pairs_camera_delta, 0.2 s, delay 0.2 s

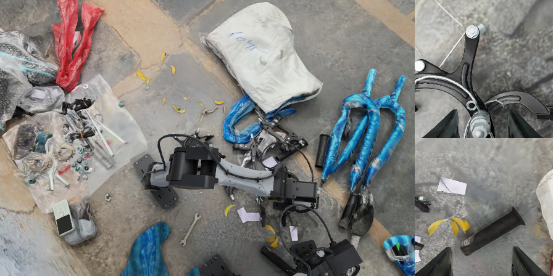R 277 344 849, 16 22 96, 28 92 -26, 47. L 274 201 993, 39 31 87, -17 95 -27, 41. Camera 1068, 0 -27 -96

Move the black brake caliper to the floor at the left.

R: position x=+0 y=+0 z=+0 grip=+1 | L: position x=-2 y=+0 z=+3 rotation rx=+0.2 ry=-0.6 rz=-0.6 grip=-1
